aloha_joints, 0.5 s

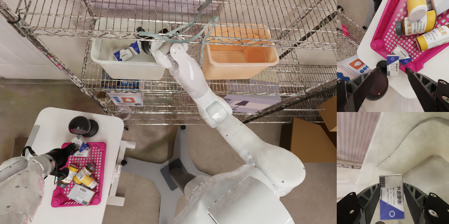R joints -31 -84 68 -73 100 3 -74, 697 -103 310, 81 6 -58, -53 -34 -78, 46. L joints 132 54 -76 -87 35 -30 24, 450 404 135, 25 -19 -95, -8 97 -21, 68. Camera 225 91 876, 21 -22 -95, -52 -85 8
[2.305, 0.935, -1.335, -1.512, 0.610, -0.525, 0.412, 0.78, -0.537, -1.459, 1.186, -1.279, 1.748, 0.044, -1.295, 0.52]

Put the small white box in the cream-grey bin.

[2.305, 0.936, -1.334, -1.512, 0.610, -0.525, 0.412, 0.79, -0.406, -1.533, 1.157, -0.984, 1.722, 0.005, -1.432, 0.00]
